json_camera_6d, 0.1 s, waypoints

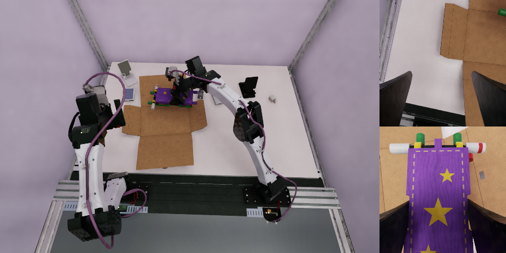R -83 -152 999, -85 20 48, 7 -88 47, 75. L -320 -29 820, -15 -35 93, 98 -17 9, 86. Camera 930, 0 -49 -87
{"right": {"position": [-0.083, -0.152, 0.999], "rotation": [-0.519, -0.435, -0.736, 0.066, -0.879, 0.473], "gripper": 0.075}, "left": {"position": [-0.320, -0.029, 0.820], "rotation": [-0.124, -0.922, -0.367, 0.981, -0.170, 0.095], "gripper": 0.086}}

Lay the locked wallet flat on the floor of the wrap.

{"right": {"position": [-0.113, -0.134, 0.989], "rotation": [-0.480, -0.385, -0.788, -0.054, -0.884, 0.465], "gripper": 0.034}, "left": {"position": [-0.320, -0.029, 0.820], "rotation": [-0.125, -0.921, -0.369, 0.980, -0.173, 0.098], "gripper": 0.087}}
